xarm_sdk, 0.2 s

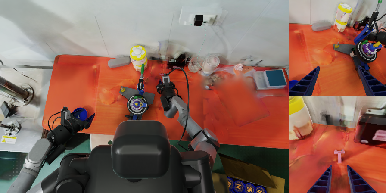R 557 -165 23, 86 15 -49, 17 -99 0, 32. L 293 268 212, 74 -54 -39, -44 -84 32, 79. Camera 41 -34 1244, 31 0 -95, -1 -100 0
right.set_servo_cartesian([557.1, -164.6, 22.5, -179.9, -61.0, 9.7])
right.set_gripper_position(263)
left.set_servo_cartesian([292.5, 268.0, 211.8, 140.9, -59.7, 7.3])
left.set_gripper_position(647)

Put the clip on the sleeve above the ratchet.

right.set_servo_cartesian([562.8, -163.9, 21.4, -180.0, -61.1, 9.6])
right.set_gripper_position(262)
left.set_servo_cartesian([292.6, 268.2, 211.7, 141.0, -59.7, 7.2])
left.set_gripper_position(652)
